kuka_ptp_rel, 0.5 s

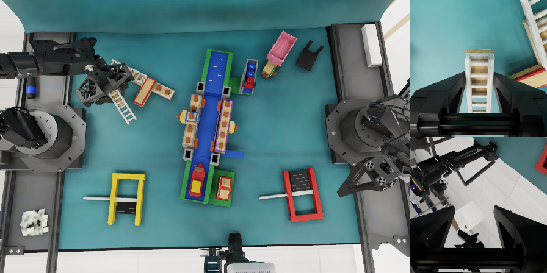R joints 59 -55 55 -32 45 148, -167 -284 261, -43 68 -60, 6 -64 -77, 49. L joints 33 -10 51 0 51 -90, 123 272 61, -1 1 -100, 54 -84 -2, 31. Camera -164 7 800, 21 0 -98, -2 -100 0

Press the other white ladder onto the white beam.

R: GRIP(48.8)
L: PTP_REL {A1 -5.73, A2 15.27, A3 -23.01, A4 0.01, A5 7.29, A6 -29.54}
L: GRIP(15.8)
